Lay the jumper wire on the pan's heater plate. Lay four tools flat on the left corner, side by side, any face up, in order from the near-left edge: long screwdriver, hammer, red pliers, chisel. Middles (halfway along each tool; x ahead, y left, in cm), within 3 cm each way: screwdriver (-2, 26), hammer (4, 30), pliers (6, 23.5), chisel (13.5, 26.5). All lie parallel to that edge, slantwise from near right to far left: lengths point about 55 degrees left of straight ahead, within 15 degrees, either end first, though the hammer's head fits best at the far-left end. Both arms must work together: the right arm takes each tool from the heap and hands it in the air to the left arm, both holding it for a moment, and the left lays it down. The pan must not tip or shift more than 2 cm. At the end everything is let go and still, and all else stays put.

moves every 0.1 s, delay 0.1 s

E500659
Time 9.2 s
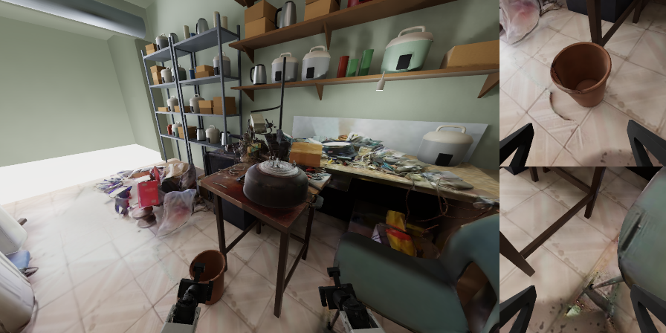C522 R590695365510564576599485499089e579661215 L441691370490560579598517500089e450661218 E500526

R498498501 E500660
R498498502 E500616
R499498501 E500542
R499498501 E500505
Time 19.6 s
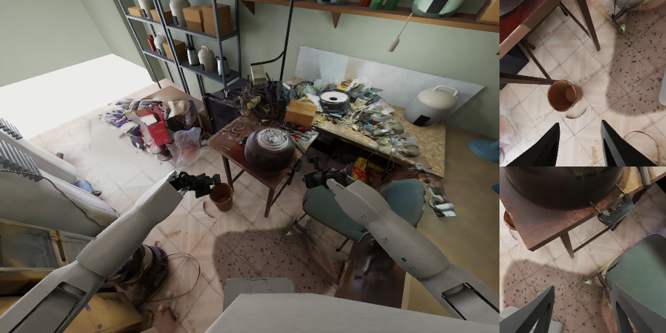C554 R573670356484581556595497532054e635630232 L455679346539587530519524405039e390622231 E500554

R505466500493494499500e545439538 L501487498497518507500
R503467501494494499500e536445534 L502486499497518506500
R503472502496496499500e527454527 L502486498497518505500
R503476504497497499500e520463521 L502487497497518506500
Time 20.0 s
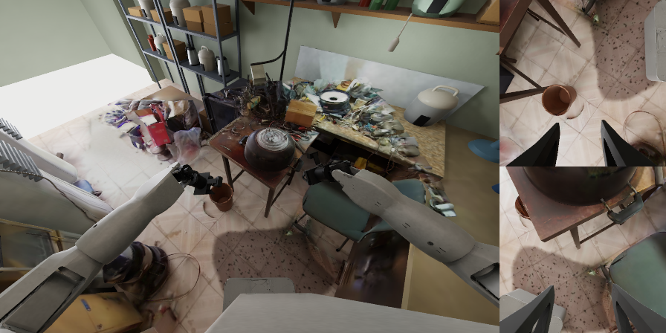C554 R572664355480585548592500538054e646616241 L457677342538591515494519402039e388617237 E500554

R504482506e514472515 L503488496497518506500
R505487507 L504487496497518506500
R504492505 L504488497497518505500
R501497501e508483506 L503489499498516504500
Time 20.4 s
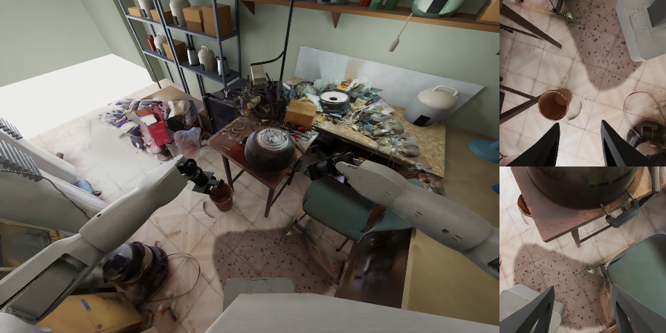C554 R572657357479587546591500541054e651606248 L458674339532595500468511406039e388614244 E500554

Re510479508 L503491500499511503500
R503495502 L503493499498510503500
R505486511504501500500 L503494497497511504500
R501496503 L504493498498511504500
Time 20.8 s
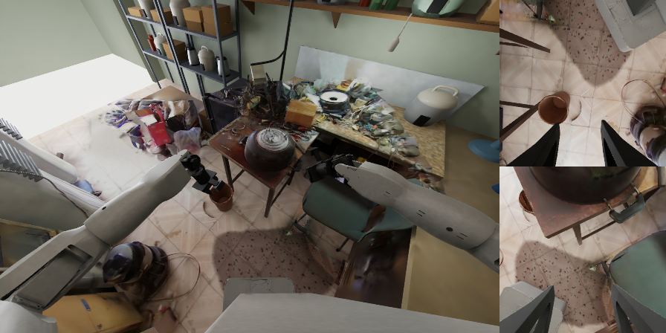C554 R572659355479587544591501541054e653603249 L459671337526596490450505413039e389613249 E500554

R498507493e508479508 L504492499499509502500e498487514
R498505494e509477509 L503493500499508502500e495484513
R503496501e507482507 L499493502500504502500
R505484512503502500500 L496492506
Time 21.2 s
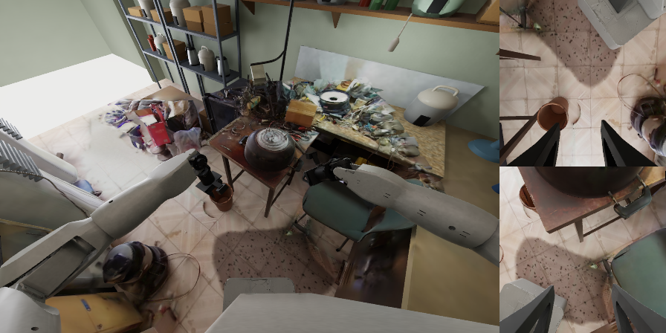C554 R571663352479588542591501542054e655599250 L462672334521596482438499421039e390611254 E500554

R501495503 L497495504
R497509492 L498498501
R497508492 L499498501
L499498501
